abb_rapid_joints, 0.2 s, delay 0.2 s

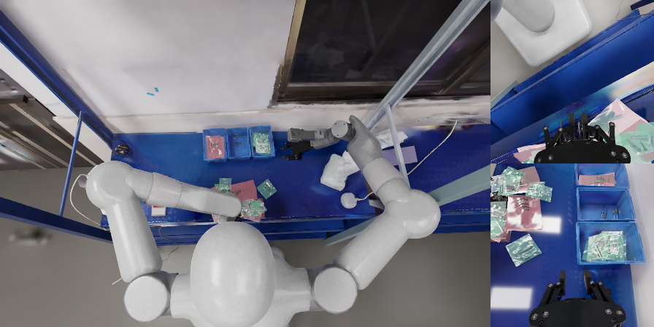R joints 99 51 -121 -70 59 -10 63, 489 -186 112, 2 71 -71, 99 7 10, 28. L joints -104 18 123 -119 13 -17 -56, 239 41 12, -1 0 -100, 47 88 -1, 10. Camera 37 -11 1163, 36 -1 -93, -3 -100 0
T_ROB_R: MoveAbsJ [99.0,50.6,-121.0,-70.1,59.0,-10.3,63.3], vmax, fine, tool0;
T_ROB_R: g_MoveTo 28.1;
T_ROB_L: MoveAbsJ [-104.0,17.5,123.3,-119.4,12.7,-17.4,-56.1], vmax, fine, tool0;
T_ROB_L: g_MoveTo 10.2;

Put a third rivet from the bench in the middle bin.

T_ROB_R: g_MoveTo 27.7;
T_ROB_L: MoveAbsJ [-103.5,16.9,123.7,-119.1,13.4,-16.7,-56.1], vmax, fine, tool0;
T_ROB_L: g_MoveTo 0.0;
